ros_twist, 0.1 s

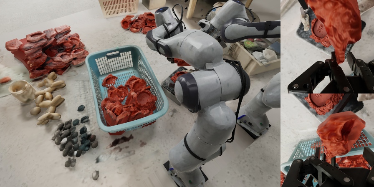R 440 -52 372, 20 35 -92, -89 45 -2, 88. L 505 23 323, -17 -29 -94, -67 74 -10, 29. Camera -19 605 1035, 48 -30 -82, -53 -85 0

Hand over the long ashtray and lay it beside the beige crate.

right_twist: {linear: {x: 0.019, y: 0.033, z: -0.085}, angular: {x: 0.00, y: 0.00, z: 0.00}}
right_gripper: {position: 0.088}
left_twist: {linear: {x: 0.000, y: 0.000, z: 0.000}, angular: {x: 0.00, y: 0.00, z: 0.00}}
left_gripper: {position: 0.000}
